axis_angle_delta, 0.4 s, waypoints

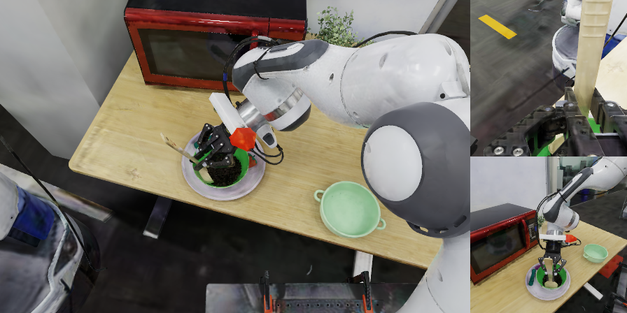R 451 325 133, -39 75 -53, 89 46 0, 20. Camera 82 233 889, 46 -1 -89, -1 -100 0

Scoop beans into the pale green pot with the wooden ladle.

position: 2.8 -4.5 -0.8; rotation: -0.86 -0.50 0.05 3.9; gripper: 0.0
